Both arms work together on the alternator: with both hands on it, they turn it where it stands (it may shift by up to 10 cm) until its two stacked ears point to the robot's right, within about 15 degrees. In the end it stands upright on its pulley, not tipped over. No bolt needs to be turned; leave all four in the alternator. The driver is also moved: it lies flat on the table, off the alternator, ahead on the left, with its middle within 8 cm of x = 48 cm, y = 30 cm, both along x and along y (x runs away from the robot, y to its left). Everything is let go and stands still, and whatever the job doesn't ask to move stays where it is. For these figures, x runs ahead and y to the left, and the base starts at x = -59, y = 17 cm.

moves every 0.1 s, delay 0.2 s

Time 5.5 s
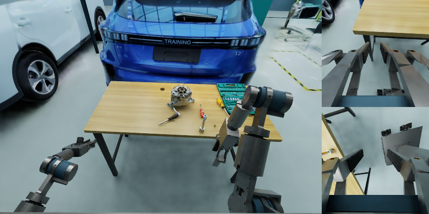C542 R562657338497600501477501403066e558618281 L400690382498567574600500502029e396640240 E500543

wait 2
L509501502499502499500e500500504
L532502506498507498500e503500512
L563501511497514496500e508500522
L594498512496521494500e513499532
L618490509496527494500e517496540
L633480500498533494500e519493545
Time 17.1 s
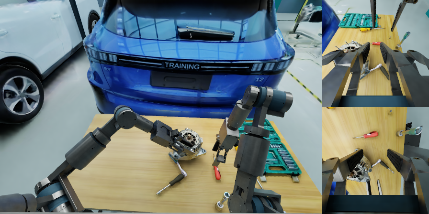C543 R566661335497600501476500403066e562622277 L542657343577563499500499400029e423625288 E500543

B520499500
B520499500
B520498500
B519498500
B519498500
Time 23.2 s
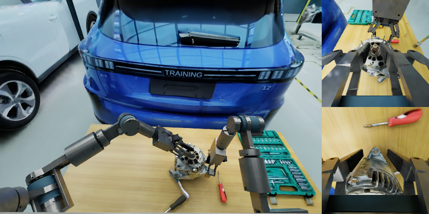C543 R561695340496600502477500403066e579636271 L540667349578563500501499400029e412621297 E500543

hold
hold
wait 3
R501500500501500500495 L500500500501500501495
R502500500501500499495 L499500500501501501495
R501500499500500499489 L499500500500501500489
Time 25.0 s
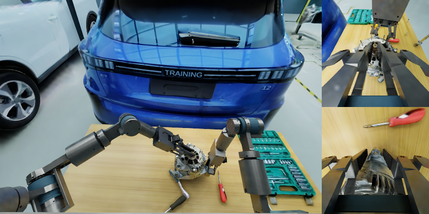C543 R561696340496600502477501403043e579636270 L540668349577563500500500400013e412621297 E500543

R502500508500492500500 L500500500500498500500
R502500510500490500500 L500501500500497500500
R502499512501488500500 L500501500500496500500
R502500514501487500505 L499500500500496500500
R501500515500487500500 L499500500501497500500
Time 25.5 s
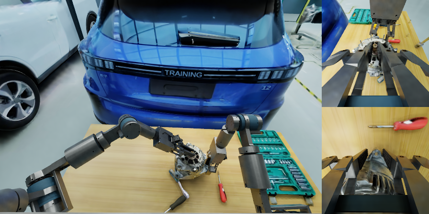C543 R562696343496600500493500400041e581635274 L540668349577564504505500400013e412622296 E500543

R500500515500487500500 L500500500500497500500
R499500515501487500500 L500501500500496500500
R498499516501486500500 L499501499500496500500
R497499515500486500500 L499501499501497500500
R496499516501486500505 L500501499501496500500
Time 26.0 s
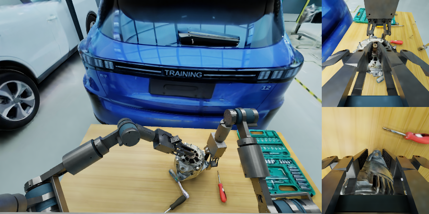C543 R563696350497600499520499402040e584632281 L540668350576564510513500401014e411625293 E500543

R496500514501486500500 L500501499500496500500
R495500513500487500500 L500501499500497500500
R494499513500487500500 L500500499500496500500e506508488
R493498513501487501500 L500500499500496500500e507509487
R492499511501487501505 L500501499501497500500
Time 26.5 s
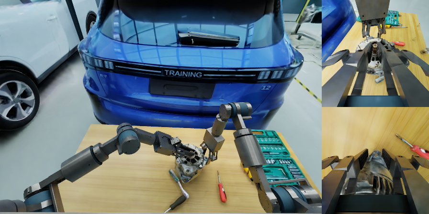C543 R562696356498600497545498411039e585627288 L540668350575564516521500402014e412629289 E500543

R492500510500487500500 L500501499500496500500
R492500510500487500500 L500500499500496500500
R491499510500487501500 L500500499501496500500
R490499509500487501500 L500501499500496500500
R490499508500487500500 L500501499500497501500
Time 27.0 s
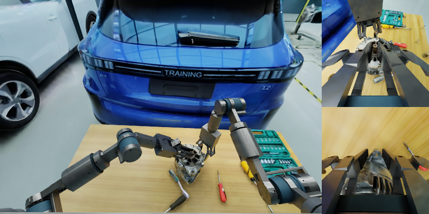C543 R559696362499600497566498425039e584623294 L539668350574564523529500404014e414632283 E500543

R490500508500487500500 L500500499501496500500
R489499508501487501500 L500500499501496500500
R489499507500487501500 L499501499500496500500
R489499506500487500500 L500500500500496500500
R489499506500487500500 L500500500501496500500
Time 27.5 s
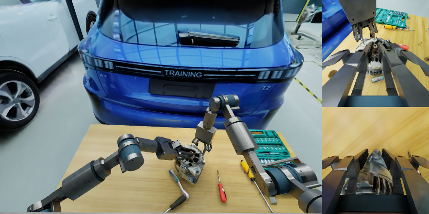C543 R554696366500600497584498445039e582618298 L539668349572564529537500407013e416635278 E500543

R488500506500487501500 L500500499501496500500
R488500505500487501500 L500500500500497500500
R487499504500486500500 L500500500500497500500
R487499504500486500500 L500500500501496500500
R488499503500487501500 L500500499501496500500
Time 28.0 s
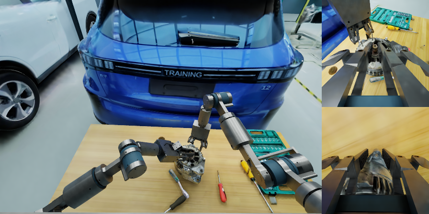C543 R549696370502600497595498468039e579614302 L539668349569564534544500410014e419637273 E500543

R487499502500487501500 L500500499500496500500
R487500502500486500500e488493502 L500500500500496501500
R487499501500486500500e487493502 L500500500500496500500
R486499500500487501500 L500500499501496500500
R486500500499487501500 L500500499501496500500
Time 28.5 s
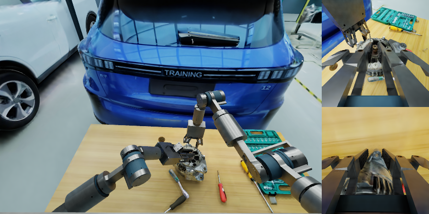C543 R544696371502600498600497492039e575610304 L539668349566564539551500414014e422639269 E500543

R487500499499487500500 L500500500500496500500
R487499499500487500500 L500500500500496500500e503501496
R487499498500486501500 L500500500500496500500e501501497
R487499498500486501500 L500500500501496500500
R488500497499487500500 L500500500501496500500
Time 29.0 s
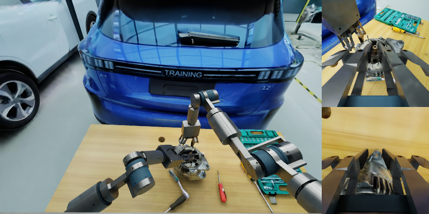C543 R539696371503600498599498515038e571607304 L540668348563564544557500418014e425640265 E500543

R488500496499487500500 L500500500500496500500
R489499497500488500500 L500500500500497500500
R492500497500492500500 L500500500
R493500497500493500505 L499501500500498500500
R493500496500492500500 L499500500500497500500
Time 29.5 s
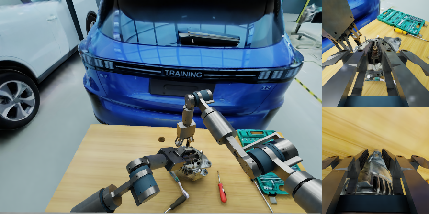C543 R534696370504600498593497537038e568606305 L540668348561563548562500422014e427640261 E500543

R492500496499491501500 L500500500500497501500
R494500496499492500500 L500501500500497501500
R494499497500493500500 Le498500501
R495500496500493500500 L499500500501498500500e497500502
R495500496499494500500
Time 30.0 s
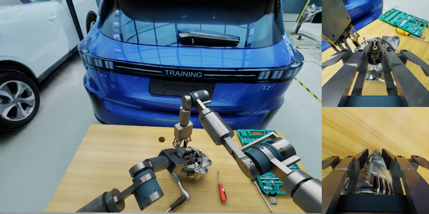C543 R530696369504600498587497550038e567605304 L540668348558564551566500425013e429640259 E500543

R496500497499496500500
R497500498500496500500 L500500501500499500500
R497500497500495500500
R497500496500495500500 L499501500500498500500
R497500496499495500500
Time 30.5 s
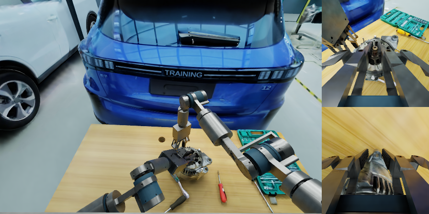C543 R529696368504600499583497556038e566606304 L540668348557563552567500426013e429640259 E500543

R497500496499495500500 L499500501500498500500
R497499497500496500500e495502496
R497500497500496500500e495502496
R496501496499495500500 L499501500500498500500
R497500496499494500500
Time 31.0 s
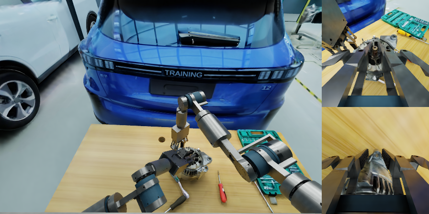C543 R527696367504600499578497562038e565606302 L540668347556563553569500427013e430640258 E500543

R497499496500495500500 Le500500502
R499500497500497500500
R499501497
hold
hold
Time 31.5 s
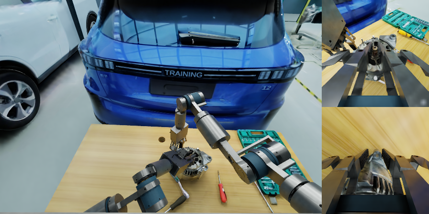C543 R526696366504600500574497567038e564607302 L540668347555563554570500429013e431640258 E500543

R500500499499499500528 L500500501500499501527
R500500499499499500528 L500500501500499501527
R500500499500500500519 L500500501500500500519
hold
hold
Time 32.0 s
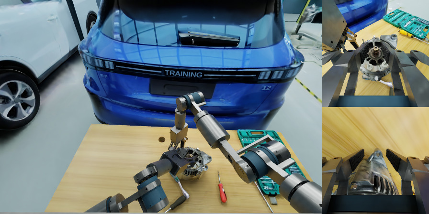C543 R526696365504600498574498568064e564607302 L540668348554563555571501429038e431640258 E500543

hold
hold
R500494501500500500511 L496495497
R499488502500500500511 L493491495
R499486502500500500507 L492491494
R499486502 L493491494
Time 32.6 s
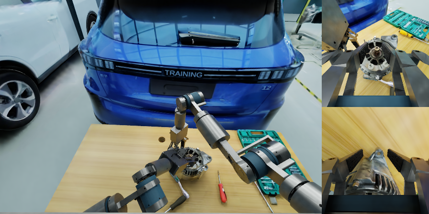C543 R526694365504600498574498568072e564606302 L538666348554563555571501429038e430640258 E500543

R499486502 L493491494
R499486502 L493490494
R499486502 L492490494
R499486502 L492490494
R499491501 L495495496
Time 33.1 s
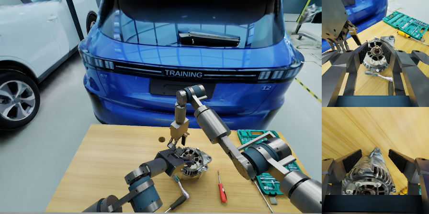C543 R526686366505600498574498568073e564604304 L534660344554563555571500429038e429641257 E500543

R499493501 L494497499
R500491501 L491497499
R500490500 L490497499
R500491500 L491497498
R499492501 L492497499
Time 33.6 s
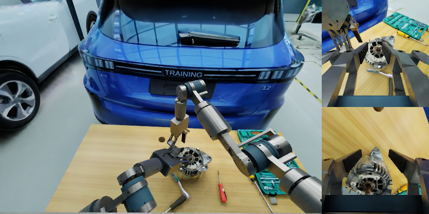C543 R525681366504600498574498568073e563602305 L530657343554563555571501429038e427642256 E500543

R499492501 L493498499
R500494500 L495499499
R500495500 L495499499
R500495500 L495498499
R500495501 L495498499
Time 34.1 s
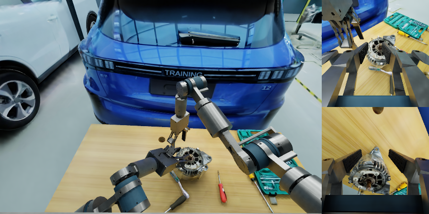C543 R525678367504600498574498568073e563601305 L527656343554563555571501429038e425642256 E500543

R500496501 L495499500
R500496500 L496499500e500501495
R500496500 L496499499e501501494
R500497500 L497499499
R499497500 L497499499
